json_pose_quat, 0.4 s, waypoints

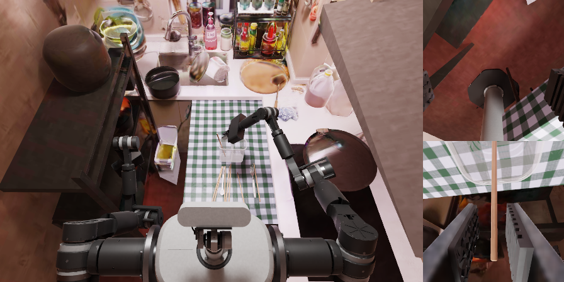R 655 -59 226, 12 57 -81, -98 18 -2, 19. L 479 424 147, 1 0 -100, 65 -76 1, 80. Camera -132 1 1359, 56 1 -83, 0 -100 -1
{"right": {"position": [0.655, -0.059, 0.226], "rotation": [0.242, -0.611, 0.729, 0.192], "gripper": 0.019}, "left": {"position": [0.479, 0.424, 0.147], "rotation": [0.002, 0.937, 0.349, 0.003], "gripper": 0.080}}

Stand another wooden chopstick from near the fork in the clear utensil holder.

{"right": {"position": [0.606, -0.070, 0.294], "rotation": [0.240, -0.608, 0.732, 0.190]}}
